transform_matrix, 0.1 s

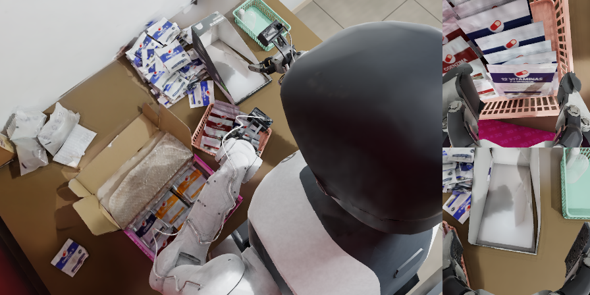R 456 -234 193, 80 14 -58, 15 -99 -3, 120. L 282 -42 79, 27 -37 -89, -94 -29 -16, 88. Camera 86 194 1125, 21 -16 -96, -59 -81 0
right matrix: 0.577 0.149 0.803 0.456 0.059 -0.988 0.141 -0.234 0.814 -0.034 -0.579 0.193; gripper: 0.120
left matrix: 0.199 -0.943 0.268 0.282 -0.883 -0.291 -0.368 -0.042 0.425 -0.164 -0.890 0.079; gripper: 0.088

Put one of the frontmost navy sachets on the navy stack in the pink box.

left matrix: 0.207 -0.943 0.263 0.282 -0.885 -0.295 -0.361 -0.043 0.418 -0.158 -0.895 0.056
